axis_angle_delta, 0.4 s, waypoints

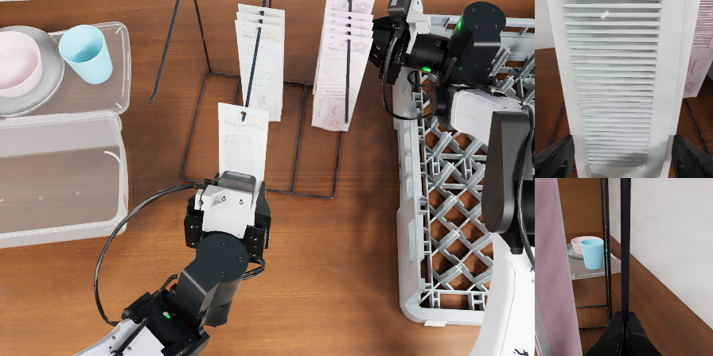R 543 -125 172, 35 93 0, 93 -35 3, 4. L 305 47 166, 92 -23 -31, -24 -97 1, 60. Camera 32 25 892, 36 -2 -93, -5 -100 0

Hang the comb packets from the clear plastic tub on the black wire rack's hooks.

right position: 0.0 0.0 0.0; rotation: -0.21 -0.86 0.47 0.1; gripper: 0.0
left position: 9.4 -2.1 -1.6; rotation: -0.18 -0.98 0.04 10.6; gripper: 1.9
